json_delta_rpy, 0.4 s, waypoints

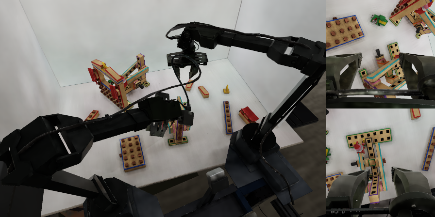R 313 -122 314, 15 -6 -99, -37 -93 0, 37. L 204 69 266, 60 12 -79, 74 -46 49, 65. Camera -220 190 828, 60 -24 -76, -38 -92 -1

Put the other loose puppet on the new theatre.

{"right": {"position": {"x": 5.4, "y": -0.6, "z": 8.0}, "rotation": {"roll": 0.7, "pitch": -1.3, "yaw": -0.5}}, "left": {"position": {"x": 16.0, "y": 70.3, "z": -17.2}, "rotation": {"roll": -17.8, "pitch": 9.2, "yaw": 45.3}, "grip": 0.96}}
